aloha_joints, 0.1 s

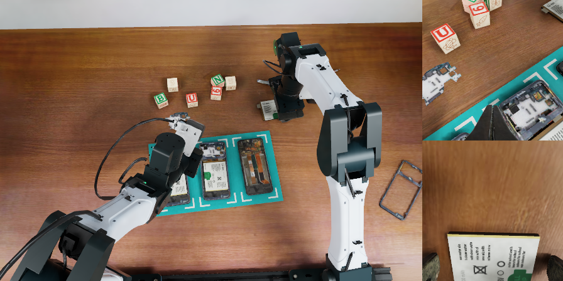R joints 8 141 115 -64 0 90, 469 -182 14, 0 0 -100, -99 -15 0, 82. L joints -28 89 31 21 0 1, 343 71 83, 70 -37 -61, -47 -88 0, 0. Camera 37 46 907, 35 -3 -94, -3 -100 1
[-0.486, 1.547, 0.533, 0.362, 0.001, 0.022, 0.00, 0.132, 2.456, 2.016, -1.119, 0.004, 1.566, 0.89]

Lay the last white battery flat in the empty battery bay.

[-0.486, 1.547, 0.533, 0.362, 0.001, 0.022, 0.00, 0.127, 2.457, 2.019, -1.120, 0.004, 1.569, 0.88]
